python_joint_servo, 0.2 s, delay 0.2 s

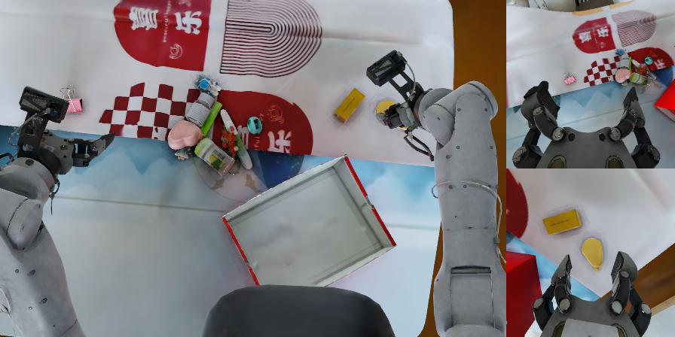R joints -41 -74 72 -53 -68 -35 66, 579 -227 61, 31 26 -91, 65 -76 0, 78. L joints 83 -84 -118 -116 62 -35 -71, 452 362 225, 77 -19 -61, -25 -97 -2, 121. Camera 189 32 1287, 19 2 -98, 8 -100 0
right.servo_j([-0.711, -1.296, 1.252, -0.923, -1.187, -0.605, 1.156])
right.gripper.move(0.078)
left.servo_j([1.448, -1.462, -2.057, -2.029, 1.075, -0.606, -1.234])
left.gripper.move(0.121)

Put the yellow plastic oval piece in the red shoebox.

right.servo_j([-0.704, -1.303, 1.238, -0.876, -1.210, -0.607, 1.106])
right.gripper.move(0.077)
